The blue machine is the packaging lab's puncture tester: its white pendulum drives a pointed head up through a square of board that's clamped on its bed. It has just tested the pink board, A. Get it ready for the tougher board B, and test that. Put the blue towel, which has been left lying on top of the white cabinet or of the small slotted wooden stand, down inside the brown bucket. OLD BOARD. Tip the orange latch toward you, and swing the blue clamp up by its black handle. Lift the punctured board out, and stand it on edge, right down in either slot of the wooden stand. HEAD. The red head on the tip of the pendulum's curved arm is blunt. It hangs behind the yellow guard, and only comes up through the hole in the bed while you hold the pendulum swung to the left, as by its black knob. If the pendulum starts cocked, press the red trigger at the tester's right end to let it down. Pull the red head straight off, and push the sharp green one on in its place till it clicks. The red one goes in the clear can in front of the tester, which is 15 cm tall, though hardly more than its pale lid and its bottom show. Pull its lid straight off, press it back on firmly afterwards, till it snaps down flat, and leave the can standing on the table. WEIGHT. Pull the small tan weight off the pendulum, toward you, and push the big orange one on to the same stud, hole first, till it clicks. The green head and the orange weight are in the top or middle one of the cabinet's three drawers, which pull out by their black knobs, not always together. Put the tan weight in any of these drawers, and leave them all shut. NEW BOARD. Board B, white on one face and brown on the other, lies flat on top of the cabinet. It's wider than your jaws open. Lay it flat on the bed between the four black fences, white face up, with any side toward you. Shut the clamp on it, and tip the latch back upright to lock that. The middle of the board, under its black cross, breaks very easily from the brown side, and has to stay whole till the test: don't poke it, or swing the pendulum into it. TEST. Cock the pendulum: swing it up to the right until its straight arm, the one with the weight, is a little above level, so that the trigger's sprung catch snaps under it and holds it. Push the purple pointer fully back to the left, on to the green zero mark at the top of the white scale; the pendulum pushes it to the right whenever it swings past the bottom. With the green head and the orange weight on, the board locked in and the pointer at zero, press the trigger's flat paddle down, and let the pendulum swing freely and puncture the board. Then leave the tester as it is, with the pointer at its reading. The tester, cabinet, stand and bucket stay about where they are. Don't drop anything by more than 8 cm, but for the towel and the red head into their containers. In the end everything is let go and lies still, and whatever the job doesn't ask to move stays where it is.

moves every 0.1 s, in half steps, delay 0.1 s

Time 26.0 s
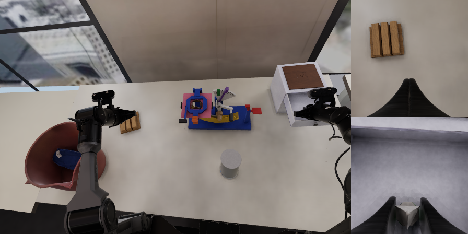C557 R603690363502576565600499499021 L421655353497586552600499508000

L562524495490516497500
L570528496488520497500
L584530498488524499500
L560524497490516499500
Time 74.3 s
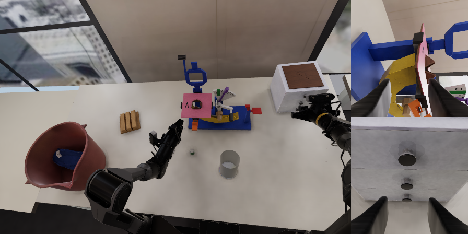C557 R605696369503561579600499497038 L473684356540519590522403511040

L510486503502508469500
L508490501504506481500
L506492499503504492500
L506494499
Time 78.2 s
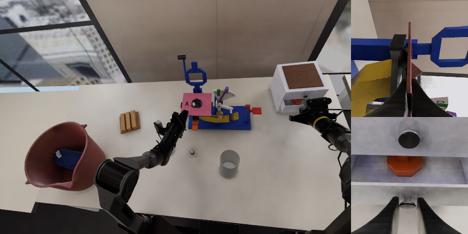C557 R604701367503561579600499497015 L480679367545512588505401511004

R499506422 L496474497
R498506430 L496478498
R499506440 L496480498506500497497
R498504454 L496478498506500497497
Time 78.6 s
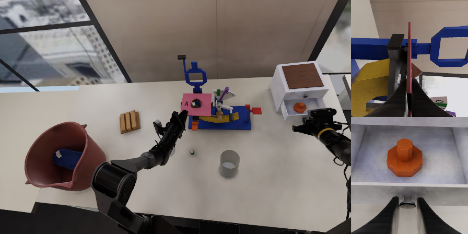C557 R604701356503561580600499497015 L480678367545513588506401512004

R499504460 L498478498506500497497
R500504464 L498482498
R498504466 L500490498
R498504468 L500494498
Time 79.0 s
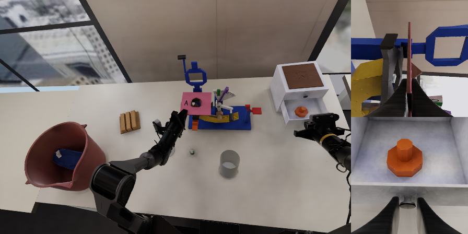C557 R604701351502560580600499498015 L480676367545512588505401510004

R498504470
R498504470
R498504470
R499504476
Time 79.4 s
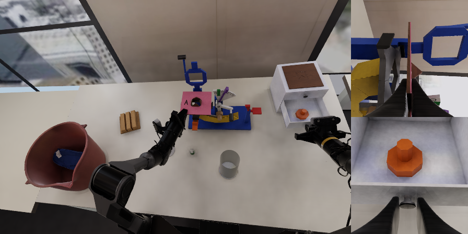C557 R604701348502560580600499498015 L480676367545511588505401509004

R498504482
R498504486
R498504486
R498504486
R498504486
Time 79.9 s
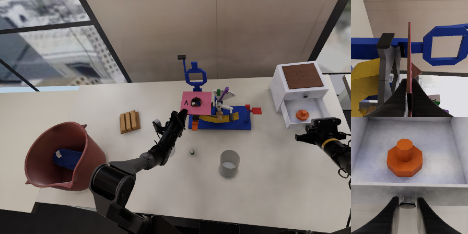C557 R604701347502560580600499498015 L480676366545511588505401509004

R499504490
R499504494
R500502496
hold
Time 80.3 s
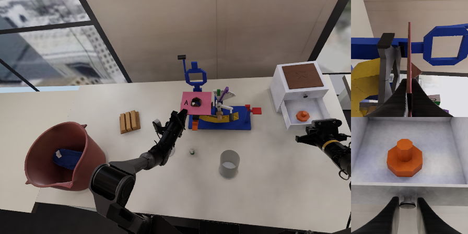C557 R604701346502560580600499498015 L480676366545511588505401510004

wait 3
R500502500500502500520 L484484488503500508497
R500502500500502500520 L467468474506498515497
R500502500500500500514 L451458462509498527497
R500496504 L444462456510496533497
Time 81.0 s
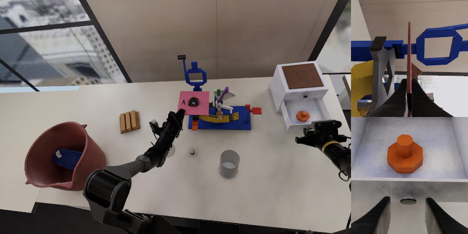C557 R603702345502561579600500497033 L476671364545509589508401507004

R500496504 L447470458510496535497
R499482492 L441476463510494537497
R497468478 L433480466511492541497
R497468476 L449488476506494534497
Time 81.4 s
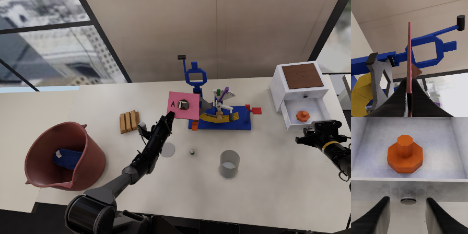C557 R603701345502561580600500497033 L466664357540510591525403499004

R479468478501500508500 L444494483506490536497
R463468480502502516500 L434496488507488541497
R440470489505502528500 L425498497507484545497
R421474499506502534500 L426500505505484546497
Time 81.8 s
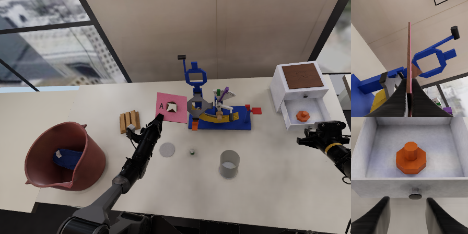C557 R600695341500560580600505496033 L455661354532511594543410496004

R430480504506500530500 L444504507502488534497
R424480507508500531500 L443504513502488534497
R419480510509500537500 L438504520503486538497
R432482508508500531500 L448500518502488532497
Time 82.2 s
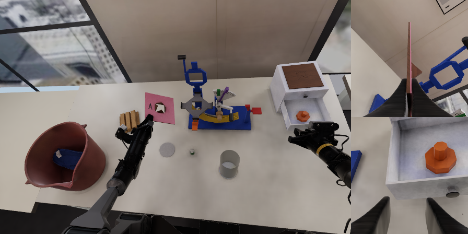C557 R589693341492557581598521495033 L445661355522514596560420498004

R429480509506500534500 L443502525500486534497
R420480508507500537500 L434504534498484536497
R432482506506498530500 L445506531498488531497
R431482508504498532500 L442512533494488533497
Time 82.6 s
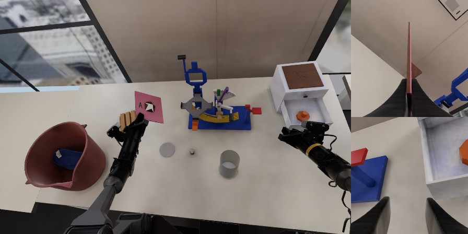C557 R578692343482553583592539495033 L435661358512515598574432502004

R425482511504498536500 L434516538492488537497
R435486510504498532500 L444516533494490531497
R431488512502498532500 L440520535492490533497
R425494513500498536500 L432524538490490535497
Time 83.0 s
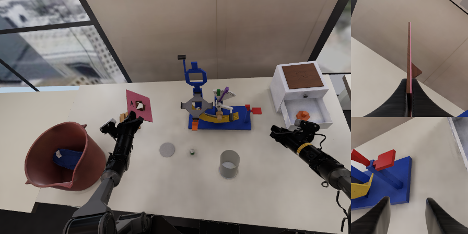C557 R569690344474549583585552496033 L426662362504518598583445507004

R433494512500498532500 L440520535490490531497
R430490519502498532500 L438526534488492532497
R424490523502498536500 L432532534486492534497
R430488524504498532500 L437532532487492530497
